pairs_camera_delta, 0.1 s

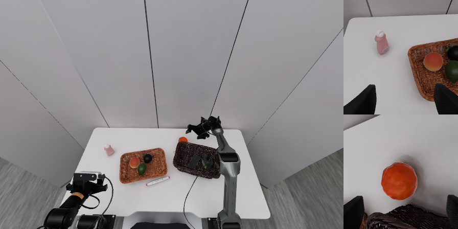R 148 142 1037, -45 44 77, 86 44 25, 89. L -359 294 696, 0 -18 98, 100 2 1, 65. Camera 1000, 1 -66 -75

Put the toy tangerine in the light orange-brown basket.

R: position x=-11 y=+5 z=+4 rotation rx=-1.0 ry=-1.4 rz=-0.2 grip=+1 | L: position x=+0 y=+0 z=+0 rotation rx=+0.0 ry=-0.1 rz=+0.1
